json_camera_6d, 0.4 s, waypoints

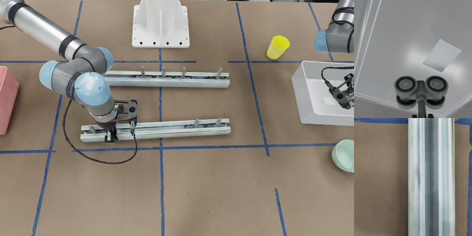R -227 51 835, -5 42 91, 8 91 -42, 54. L 713 -98 908, 49 13 86, -42 -83 36, 18. Camera 814, 5 -42 -91
{"right": {"position": [-0.227, 0.051, 0.835], "rotation": [0.996, -0.046, 0.080, 0.075, 0.906, -0.416], "gripper": 0.054}, "left": {"position": [0.713, -0.098, 0.908], "rotation": [-0.762, 0.540, 0.356, -0.420, -0.832, 0.363], "gripper": 0.018}}

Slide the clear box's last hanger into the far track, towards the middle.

{"right": {"position": [-0.227, 0.051, 0.835], "rotation": [0.996, -0.045, 0.082, 0.075, 0.906, -0.416], "gripper": 0.014}, "left": {"position": [0.692, -0.123, 0.838], "rotation": [-0.762, 0.542, 0.354, -0.424, -0.831, 0.361], "gripper": 0.000}}
